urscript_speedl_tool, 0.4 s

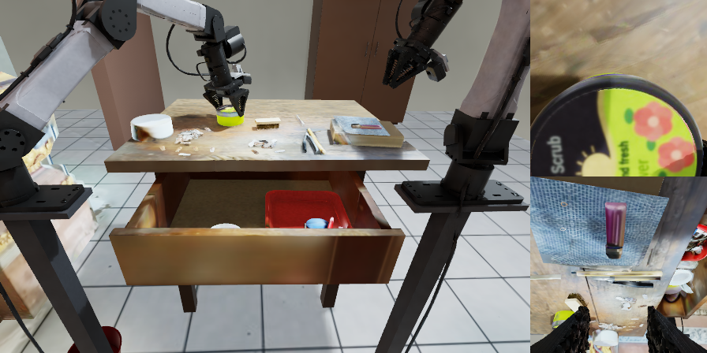R 313 127 698, -44 90 -2, 5 0 -100, 38. L -102 248 831, 20 96 18, 80 -5 -60, 86. Camera 286, 1 50 87, 100 -2 0

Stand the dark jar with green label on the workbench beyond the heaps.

speedl(in_tool([0.000, 0.000, 0.000, 0.00, 0.00, 0.00]), a=5) # right
rq_move(152) # right
speedl(in_tool([0.000, 0.001, 0.002, -0.01, 0.00, -0.02]), a=5) # left
rq_move(0) # left
